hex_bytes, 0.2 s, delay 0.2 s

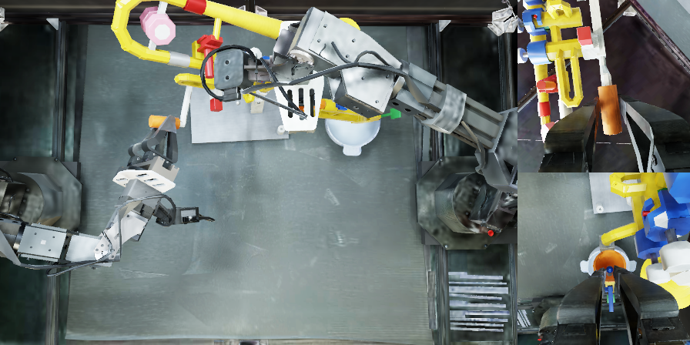R 74 591 170, 3 100 0, -1 0 100, 6. L -137 598 126, 34 32 89, -63 77 -4, 18. Camera 857, 2 100 8, 100 -2 0

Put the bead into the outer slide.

7FF7FF7F97FC8067FAFC8800800800800800800FFF
